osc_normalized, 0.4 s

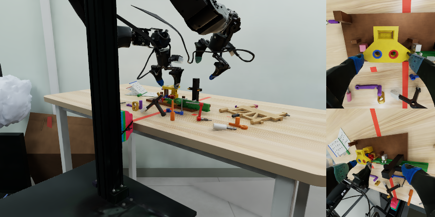R 404 -99 155, 19 52 -83, -27 -78 -56, 94. L 369 49 80, 27 -3 -96, -11 -99 -1, 81. Camera -400 -547 230, 75 61 -25, 63 -77 0

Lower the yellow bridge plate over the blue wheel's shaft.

[0.000, 0.000, 0.000, 0.000, 0.000, 0.000, -0.98, 0.007, -0.010, 0.005, 0.001, -0.001, 0.003, 0.15]
